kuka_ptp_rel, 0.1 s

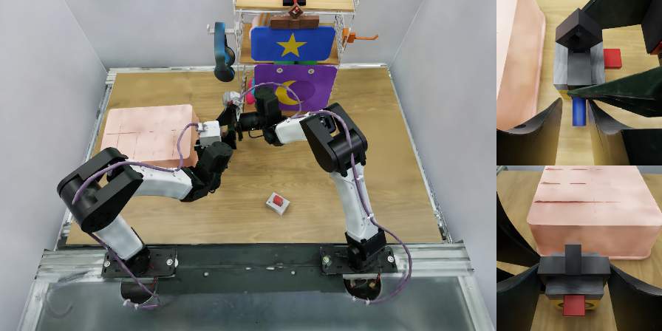R joints 32 130 77 40 -61 -11, 380 99 96, -6 99 -11, 100 6 -1, 72. L joints -49 96 36 26 -46 -26, 333 103 67, 92 6 -39, 7 -100 1, 29. Camera -167 -19 861, 49 2 -87, -1 -100 -2

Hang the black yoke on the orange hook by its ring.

R: GRIP(30.5)
